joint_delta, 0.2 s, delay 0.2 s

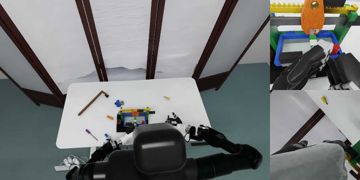R joints 26 -68 32 115 115 -16 -3, 386 -224 157, 99 4 -16, -14 70 -70, 34, tips -18 137 186, -13 183 188, -25 143 149, -46 148 144, -68 151 138. L joints -4 17 -44 -95 -110 20 15, 356 28 88, 87 -18 -46, -16 -98 10, 12, tips 45 122 189, 46 177 194, 49 130 148, 69 134 140, 89 138 129. Camera -104 41 1182, 57 -2 -82, -4 -100 -1

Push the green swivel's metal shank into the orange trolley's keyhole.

R500500500500500500500506t500500500i500500500 L513492507504533477520488t500500500i500500500m500500500
